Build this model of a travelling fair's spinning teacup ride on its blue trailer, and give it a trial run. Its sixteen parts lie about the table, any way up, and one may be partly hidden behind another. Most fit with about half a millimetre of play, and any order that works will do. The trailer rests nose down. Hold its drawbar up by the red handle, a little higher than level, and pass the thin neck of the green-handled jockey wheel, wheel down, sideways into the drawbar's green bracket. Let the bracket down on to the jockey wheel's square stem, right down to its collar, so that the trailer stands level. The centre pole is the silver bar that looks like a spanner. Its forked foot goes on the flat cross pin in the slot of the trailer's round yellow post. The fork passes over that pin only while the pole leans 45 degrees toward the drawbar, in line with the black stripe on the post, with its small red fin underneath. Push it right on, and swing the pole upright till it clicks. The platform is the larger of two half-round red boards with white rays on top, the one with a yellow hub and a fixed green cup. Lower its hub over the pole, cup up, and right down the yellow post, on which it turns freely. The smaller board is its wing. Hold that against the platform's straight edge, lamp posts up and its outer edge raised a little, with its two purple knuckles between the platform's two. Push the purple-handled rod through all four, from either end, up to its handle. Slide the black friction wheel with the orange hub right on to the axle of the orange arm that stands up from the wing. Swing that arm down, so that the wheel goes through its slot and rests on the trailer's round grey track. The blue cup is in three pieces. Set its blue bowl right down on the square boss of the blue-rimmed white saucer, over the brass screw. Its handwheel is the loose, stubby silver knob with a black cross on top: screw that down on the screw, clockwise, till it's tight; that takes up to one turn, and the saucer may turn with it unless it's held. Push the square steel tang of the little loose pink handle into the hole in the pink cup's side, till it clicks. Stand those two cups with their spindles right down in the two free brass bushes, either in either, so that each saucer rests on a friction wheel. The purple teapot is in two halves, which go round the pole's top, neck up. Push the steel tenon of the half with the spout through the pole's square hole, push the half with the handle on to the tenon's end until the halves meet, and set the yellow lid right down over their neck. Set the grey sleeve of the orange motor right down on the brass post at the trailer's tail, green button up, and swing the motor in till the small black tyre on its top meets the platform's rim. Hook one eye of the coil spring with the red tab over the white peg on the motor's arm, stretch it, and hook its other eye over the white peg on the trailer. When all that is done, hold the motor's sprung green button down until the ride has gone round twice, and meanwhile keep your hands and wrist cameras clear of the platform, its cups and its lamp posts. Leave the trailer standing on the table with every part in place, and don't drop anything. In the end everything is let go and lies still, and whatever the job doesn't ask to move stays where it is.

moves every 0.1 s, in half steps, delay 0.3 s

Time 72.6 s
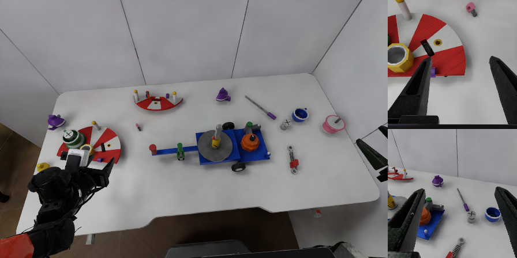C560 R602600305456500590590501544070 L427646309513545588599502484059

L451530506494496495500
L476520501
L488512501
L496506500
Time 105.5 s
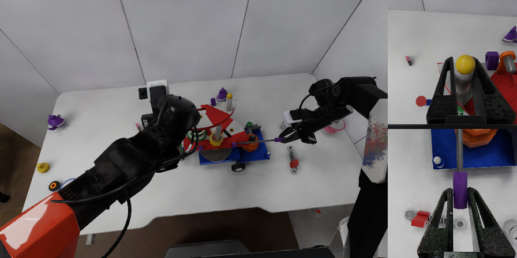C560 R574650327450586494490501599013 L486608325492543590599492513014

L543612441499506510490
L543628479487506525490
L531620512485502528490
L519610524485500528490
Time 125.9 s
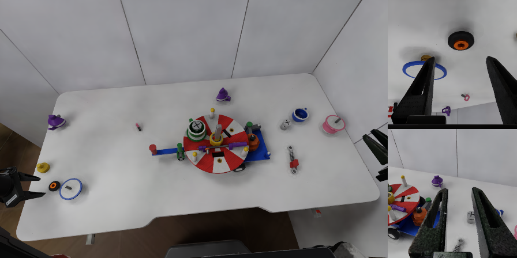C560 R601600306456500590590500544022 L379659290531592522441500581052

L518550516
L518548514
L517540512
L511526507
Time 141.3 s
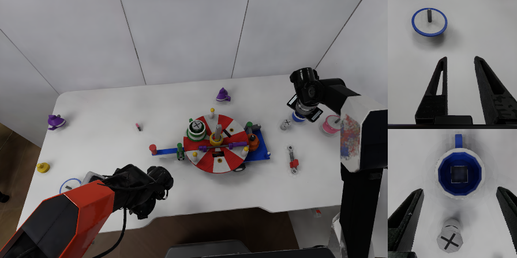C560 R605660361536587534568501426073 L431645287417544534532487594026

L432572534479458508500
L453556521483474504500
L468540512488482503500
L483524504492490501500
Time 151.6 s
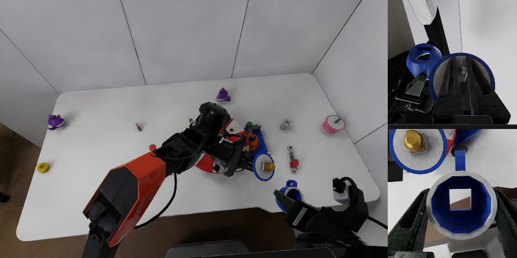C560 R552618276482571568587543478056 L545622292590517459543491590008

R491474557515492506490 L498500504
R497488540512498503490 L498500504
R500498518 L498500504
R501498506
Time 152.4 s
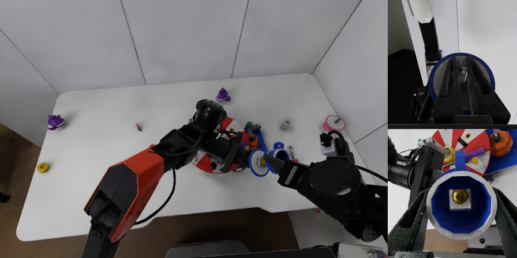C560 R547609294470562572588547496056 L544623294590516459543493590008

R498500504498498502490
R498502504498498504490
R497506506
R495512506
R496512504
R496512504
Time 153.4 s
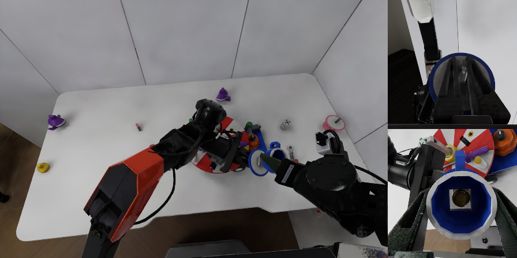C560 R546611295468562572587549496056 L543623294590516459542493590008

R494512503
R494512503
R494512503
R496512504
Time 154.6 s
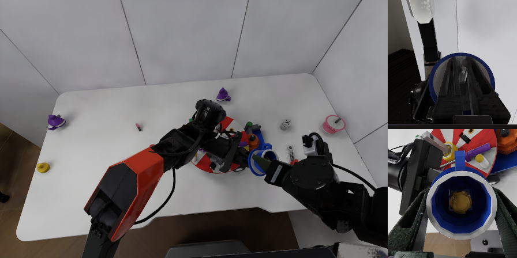C560 R543616296468562572587549496056 L543623294590516459542494590008

R498500500498498500511
R500502500500500500508
hold
hold
hold
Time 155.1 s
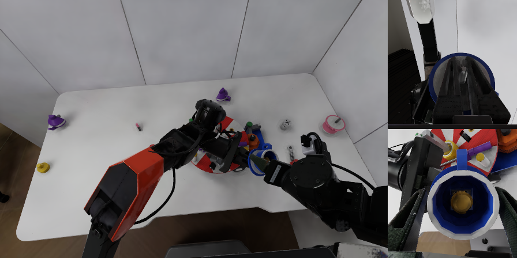C560 R543616297468563571587549496066 L543623294590517459542494590008

R503490488
R507480475
R512466463
R515460457
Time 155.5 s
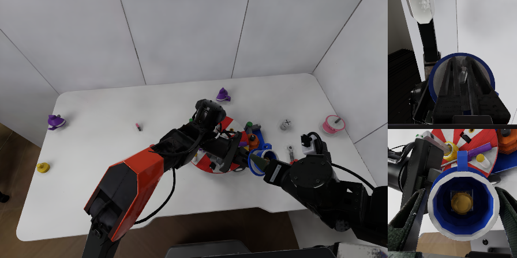C560 R543616297468563571587549496066 L543623294590517459542494590008

R512466467
R505478478
R501490490
R501496494
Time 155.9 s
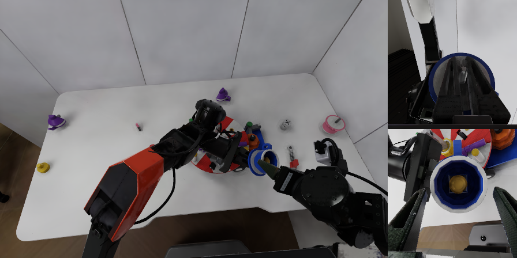C560 R546611291469563571588548495066 L543623294590517459542494590008

hold
hold
hold
hold
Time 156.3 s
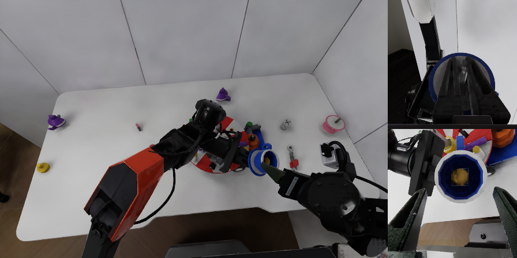C560 R546610289469563571587548496066 L543623294590517459542494590008

R522496505497498488480 L489486509500496500493
R541494509495496475480 L478472520500494500494
R560510535487492456488 L452440535500488500494
R570530560478490443500 L430414544502484498494
R566558590475494451500 L415398543502482496494
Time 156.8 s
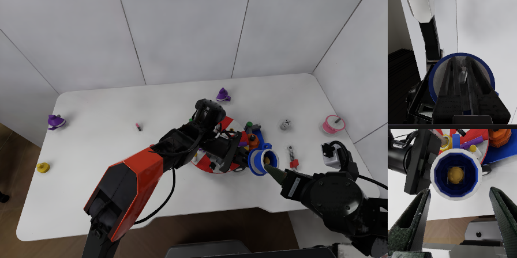C560 R547610288469564570589546497058 L543623294590516459542495591008

R554572605476494463500 L407392536504480496494
R562578608477496475500 L402398531504478498494
R568578605478494481500 L398400531504476498494
R581572600481496488500 L410448562502474498494
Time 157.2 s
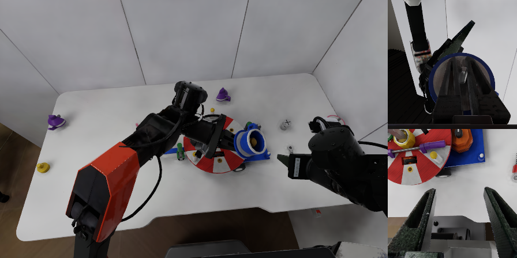C560 R560616300487580558599512505047 L531609302593517468533496594008

R586570596483496492500 L427494592504472498494
R579572600487496494500 L443542610500472500494
R568574605488496497500 L452568615496474502494
R561576602490496499500 L459570596496480502494
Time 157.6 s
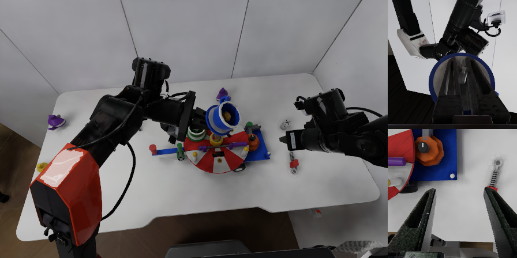C560 R572629319494589546599500513047 L515594309597516482519493598008

R559578597492498501500 L465564580496482502494
R553568579 L474546553496488502494
R547558562496500502500 L482530534496492502494
R534540538 L490516517
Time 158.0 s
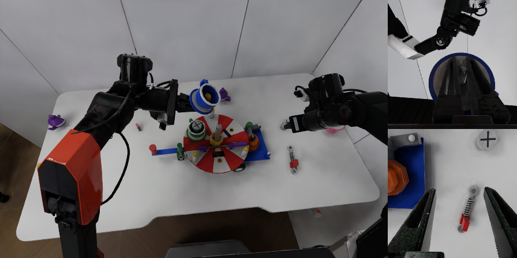C560 R582641335494592540598499518047 L507601326599515495506491599008

R525526527500498500500 L495508509
R511514513 L498504504
R505504507 L500504504
R502500504 L500504502
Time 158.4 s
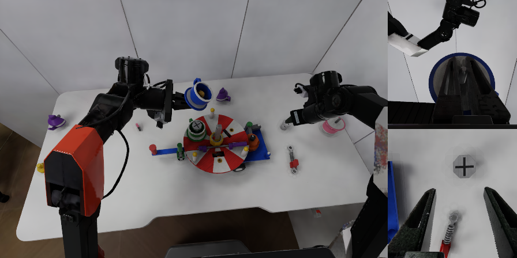C560 R591653347493593536598500519047 L504607333599516501500494600008

R502500502 L500504502
hold
R502502502
R504502502
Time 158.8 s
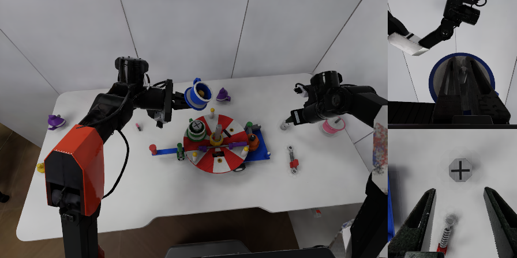C560 R592653348493593537598500520047 L504607333599516501500494600008

hold
hold
hold
hold
R498512504
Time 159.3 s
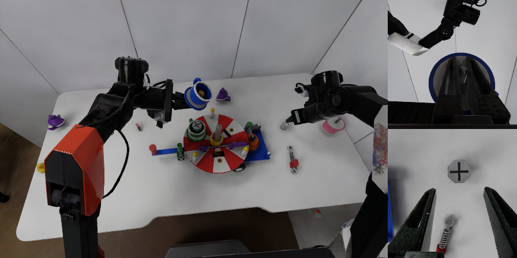C560 R592653349492593537598500520047 L504608333599516501500494600008

R493524507
R493542511
R494554513
R495550511
R495542509
R495526507
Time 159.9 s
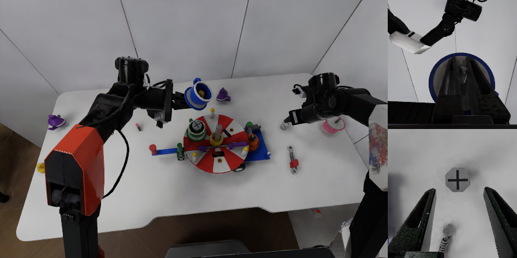C560 R592658351492592538598500520047 L504608333599516501500494600008

R496518504
R496508502
R496504500
hold
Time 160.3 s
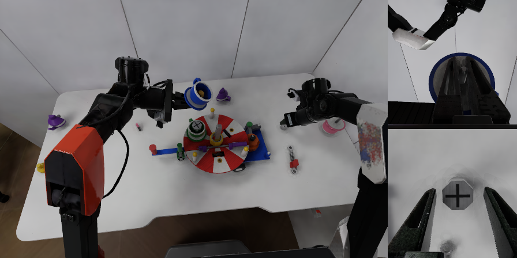C560 R592665354492592537598500520047 L504608333599516501500494600008

hold
hold
R498500500500500500468
R498500500500500500468
R498500500500500500480
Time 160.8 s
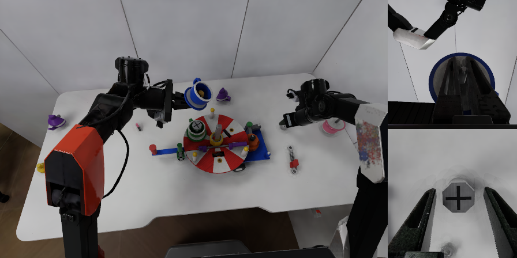C560 R592666354492593537598500520047 L504608333599516501500494600008

R498500500500500500486
R498500500500500500486
R500500500498500500486
hold
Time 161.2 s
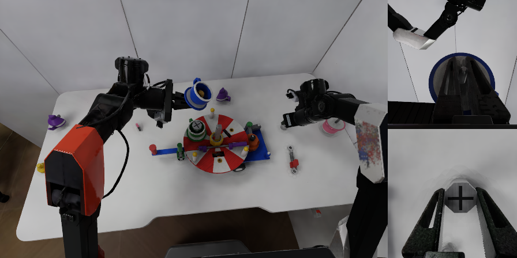C560 R591666354492593537598500520029 L504608333599516501500494600008

hold
R502486498
R506472501
R506454505
R504444504504502500490
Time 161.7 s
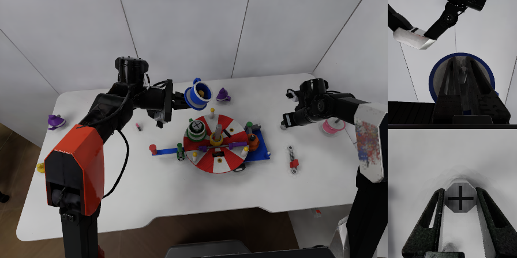C560 R591665353493593536598500520029 L504608333599516501500494600008

R502452504
R504464504
R504482502
R504492500
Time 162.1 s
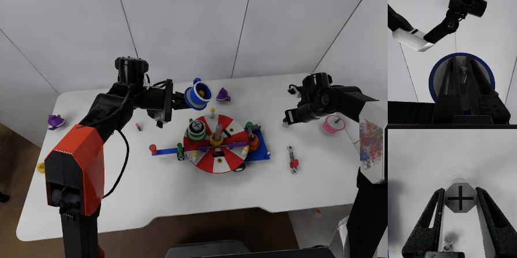C560 R591659353493593536598500520029 L504608333599516501500494600008

R504496500
R504494500
R504494500
R504496500
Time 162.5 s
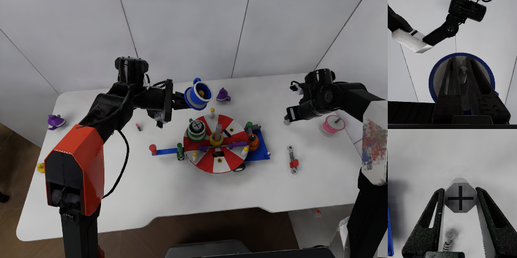C560 R591656354493593536598500520029 L504608333599516501500494600008

R504496500
R502496500
hold
hold
hold
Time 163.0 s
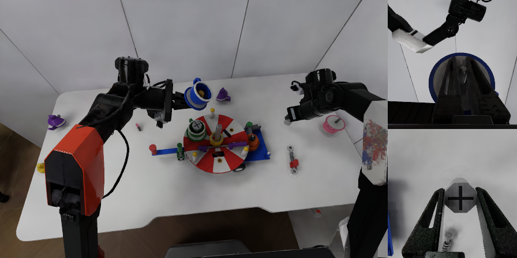C560 R591656354493593536598500519029 L504608333599516501500494600008

hold
R487490486502492502490 L504502480500504500493
R473482475504486502490 L511502461498510502493
R454460448507474505490 L515498419494518501493
R438446428511464507490 L519492385492524499493
R429436413515460508490 L518486365492528499493
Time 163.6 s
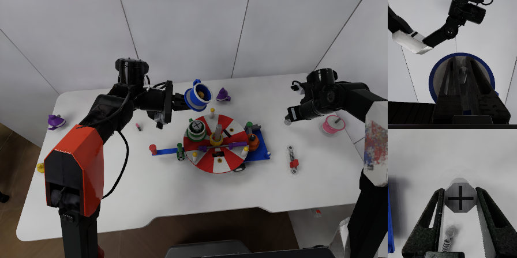C560 R591655352491592537598501522029 L504609332599517500500495600008

R429434413517460508490 L512480358494528497494
R428438411515458510490 L518492365493528495493
R430438411515458510490 L525510370491530495493
R430440411515458508490 L543542390490530497493
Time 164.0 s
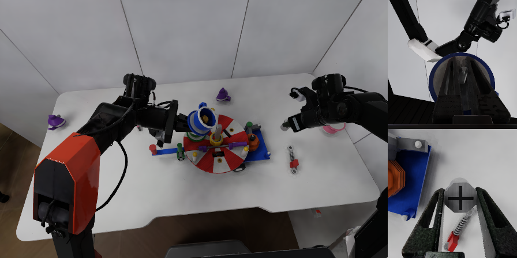C560 R581646341480589540591503541029 L506611316598518487513500599008

R430440409513458508490 L557566410488530497493
R428446405513458508490 L560580420490528497493
R427452403515456510490 L556586420490528499493
R423460401515454510490 L543576426490524501493
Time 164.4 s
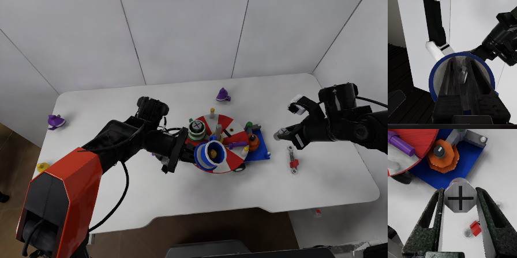C560 R566632322461583540574502568029 L511616293594514468532504595008

R423466401515454510490 L534562435490520501493
R423468399517452510490 L521540454492514499493
R423468399517450510490 L512524467496510500493
R425468401517452510490 L506512483498506500493
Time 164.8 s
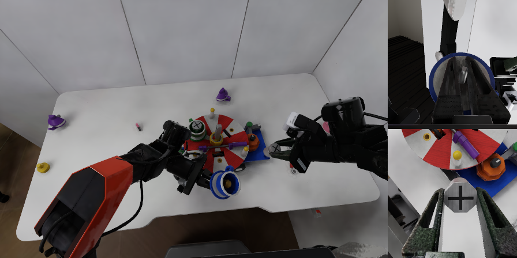C560 R552623304445576534551499586029 L520631280588511453546509588008

R425470403515454510490 L503504490
R435482418513462508490 L501502494
R441494433509468507490 L500500496
R459506457506478505490 L500500496
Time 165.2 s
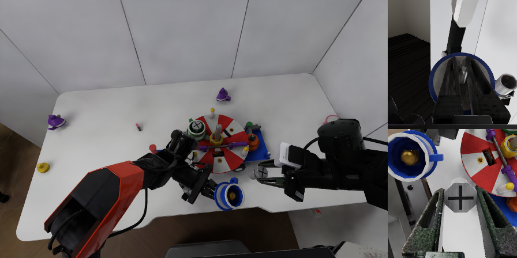C560 R538617286431569523522491597029 L522635275585510449550510586008

R473510473504486502490 L500500496
R487510488
R493506495
R496502500
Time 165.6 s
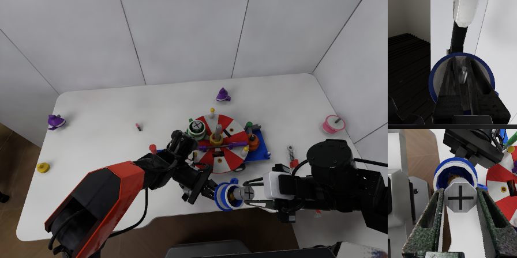C560 R528615275425565513505485599029 L523635275585510449550510586008

hold
R498504500
R498504500
hold
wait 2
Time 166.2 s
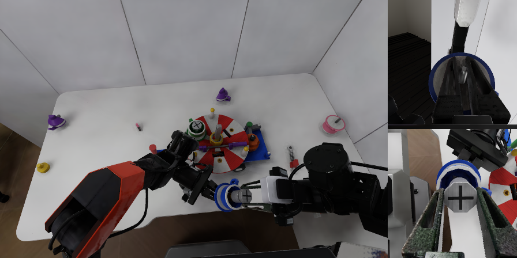C560 R527616274424564512503485599029 L523635274585510448551511585008

hold
R498504500494510499490
R496510502490522499490
R496510500488524501490
R496508498488522503490
R496506498490518503490
R498504498494514503490
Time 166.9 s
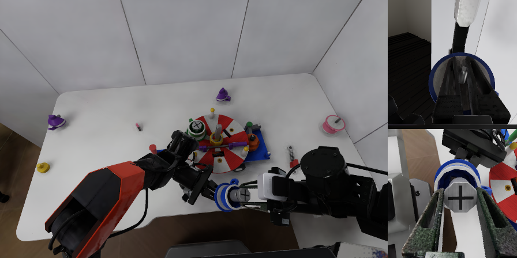C560 R527617274426565517513489599029 L523635275585510448551511585008

R500502500500502502490
R500504502506490499490
R500504502508482497490
R500504502508482497490
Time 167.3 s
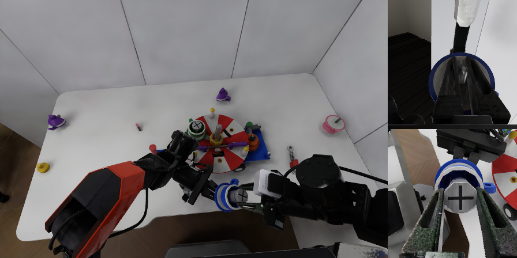C560 R526619274428566521525496597029 L523635275585510448551511585008

R500506502508482497490
R500508502507482495490
R500508502504486496490
R498506502502490496490
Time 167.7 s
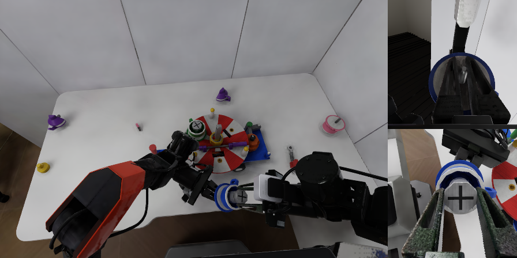C560 R526619274426565517513489599029 L523635274585510448551512585008

R498504500500494498490
R500504500
R500504500
R500504500
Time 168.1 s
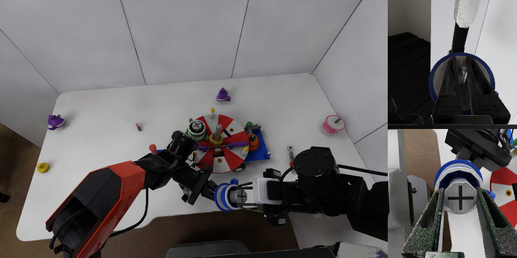C560 R526619274426566514504484599029 L522635275585510448551512585008

R500504500
R500506500
hold
hold
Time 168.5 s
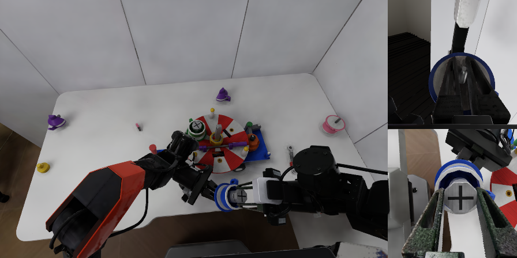C560 R526619274426566513503484599029 L522635275585510448551512585008

hold
R498502500500500500515
R498502500500500500515
R500502500500500500512
R502496500
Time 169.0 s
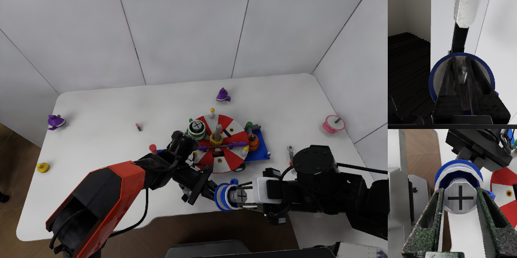C560 R526619274426566513503484599030 L523635275585510448551512585008

R502496500 L498504502
L498504502
hold
R502494498502502486500
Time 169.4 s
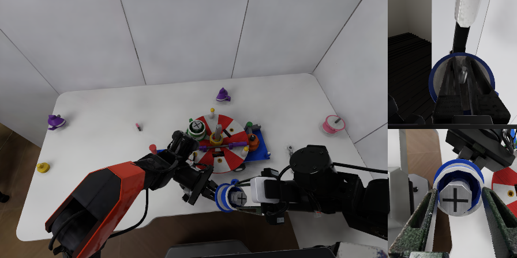C560 R525620274426566512503485599043 L523635274585510448551510585008

R504494496499504472500
R503486494502498452500
R507488495503496436500
R496490498521464454500
R490494499535432476500
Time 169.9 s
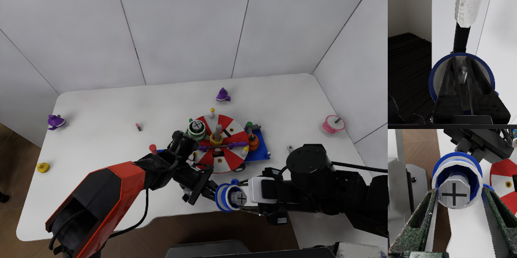C560 R527620274437576514503484599043 L523635274585510448551511585008

R500500500538424484500
R500498502540426488500
R502500500538426488500
R500500500538424486500
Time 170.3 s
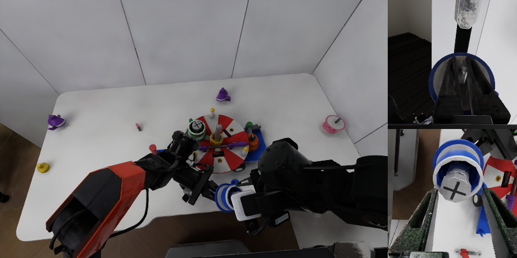C560 R527618274456588514467469589043 L523635274585510448551511585008

R500502500538426486500
R498506498536430488500
R496508498529442489500
R496508500523452491500
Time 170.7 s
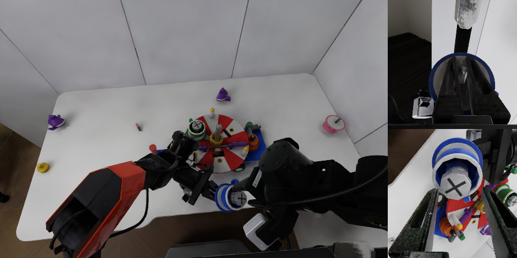C560 R527618274455588515424454546043 L523635274585510448551511585008

R498506500517468494500
R498504500508482497500
R498504500504492498500
hold
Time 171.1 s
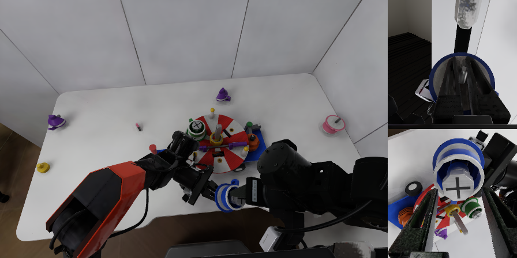C560 R527619274456588515411455502043 L523635274585510448551511585008

hold
hold
hold
R500500500500500500472
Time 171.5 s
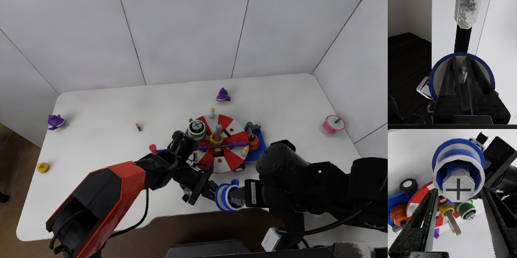C560 R527619274455588516411455496043 L523635274585510448551511585008

R500500500500500500472
R500500500500500500482
R500500500500500500486
R500500500500500500487
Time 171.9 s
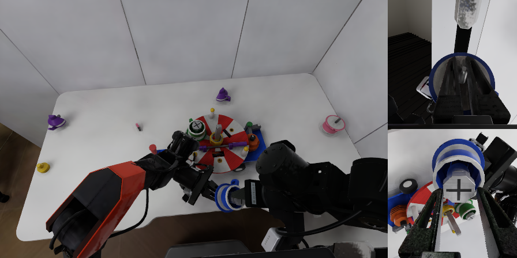C560 R527619274456588516410456496031 L523635274585510448551511585008

R500500500500500500487
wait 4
R500502500494510501490
R498502500487522505490
R498504502477546507490
R500504502467566510490
R498504502462574512490
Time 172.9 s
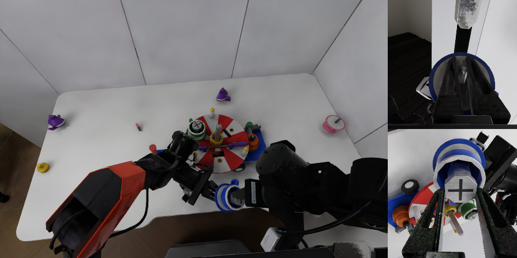C560 R527620274456588516411455501029 L523635274585510448551511585008

R498506502462576512490
R498506502460578514490
R498506504460578514490
R498506502460578514490
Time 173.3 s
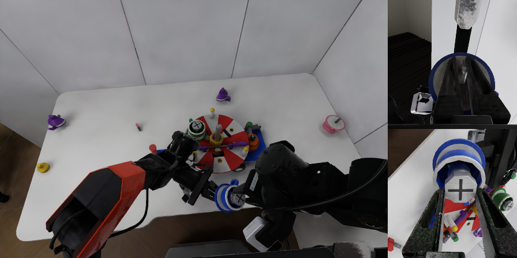C560 R527620274456588515428455552029 L523635274585510448551511585008

R498506502460578514490
R496504502460576514490
R496504500460576514490
R496504500460578514490
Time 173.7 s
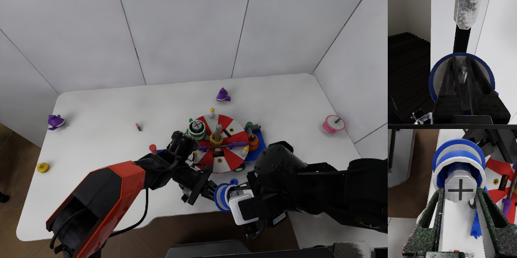C560 R527621275456588515475471593029 L522636275585510448551512585008

R496504500460578514490
R496502502460578514490
R496502502460578514490
R496502502460576514490
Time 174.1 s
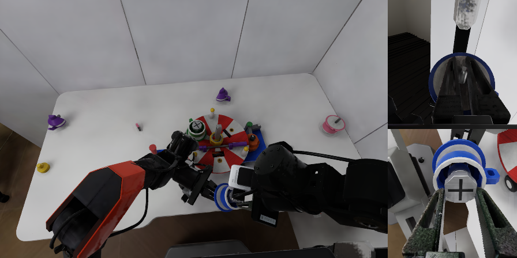C560 R527621274455588515533500595029 L522636275585510448550512586008

R496504502460576514490
R496504500460578512490
R496504500460578512490
R496504500460576512490
